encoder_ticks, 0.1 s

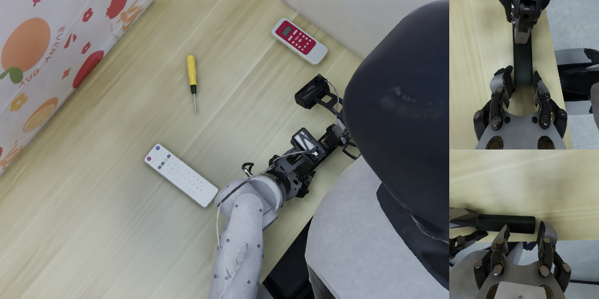R joints -102 -55 62 -130 -71 44 84, 197 -171 26, 13 7 -99, -3 -100 -8, 60. L joints 77 -67 -36 -102 79 -40 -36, 198 -69 22, -4 -71 -70, -100 6 0, 37. Camera 151 215 1206, 16 -16 -97, -71 -71 0
890,1423,2756,571,1241,2554,3001,60,2929,1286,1638,889,2944,1596,1640,37

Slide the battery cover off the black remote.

890,1417,2746,571,1240,2553,3002,60,2927,1288,1637,892,2947,1597,1631,22
